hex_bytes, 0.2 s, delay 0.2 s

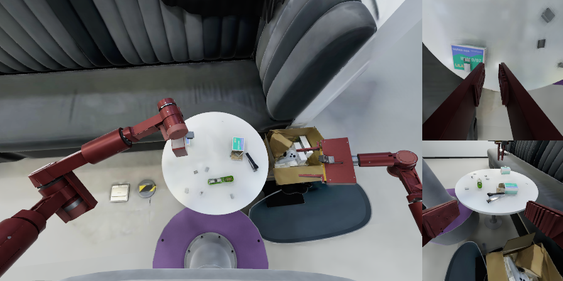R 353 697 178, -88 47 7, 8 -1 100, 92. L -119 730 270, 0 100 0, 17 0 -99, 17. Base. Head 0 69. Camera 824, 0 93 36, 100 0 0

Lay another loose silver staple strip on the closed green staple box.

8008008008008008000008579F790380E7FA736BC0800800800800800
